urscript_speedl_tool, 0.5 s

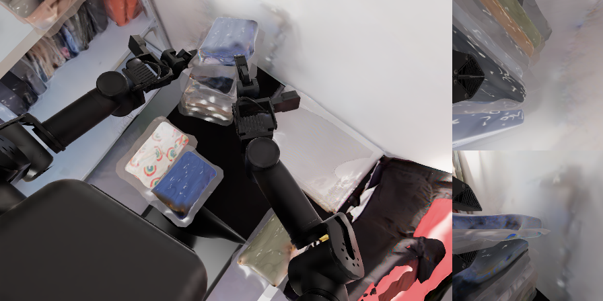R 39 749 400, -16 41 90, 7 91 -41, 40. L -87 845 478, 61 57 54, 43 -82 38, 0. Camera 1044, 0 98 18, 100 0 0

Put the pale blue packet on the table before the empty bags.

speedl(in_tool([-0.005, 0.046, -0.109, 0.00, 0.00, 0.00]), a=5) # right
rq_move(192) # right
speedl(in_tool([-0.001, -0.004, 0.001, 0.01, 0.00, 0.00]), a=5) # left
rq_move(255) # left
